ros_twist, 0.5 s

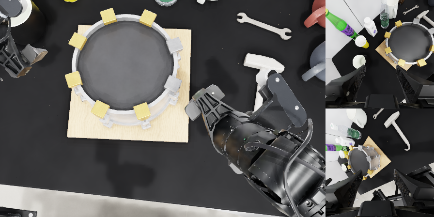R 217 -96 238, 40 22 -89, -60 -67 -43, 80. L 337 225 231, 41 -23 -88, -69 -71 -13, 80. Camera 101 -26 800, 22 2 -97, 8 -100 0

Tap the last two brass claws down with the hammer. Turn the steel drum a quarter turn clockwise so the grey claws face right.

right_twist: {linear: {x: 0.001, y: 0.001, z: 0.000}, angular: {x: 0.00, y: 0.00, z: 0.00}}
right_gripper: {position: 0.080}
left_twist: {linear: {x: 0.000, y: -0.001, z: 0.000}, angular: {x: 0.00, y: 0.00, z: 0.00}}
left_gripper: {position: 0.080}
